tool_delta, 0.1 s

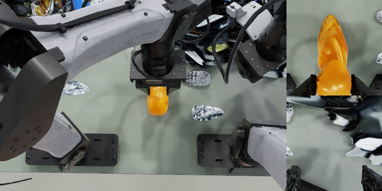R 203 604 202, 0 100 -2, 85 1 53, 66. L 5 632 159, 1 95 -30, 100 -1 -1, 38. Camera 704, -4 97 22, 100 4 0

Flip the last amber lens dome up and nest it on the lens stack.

R500500500500500500501 L500499501500499499498
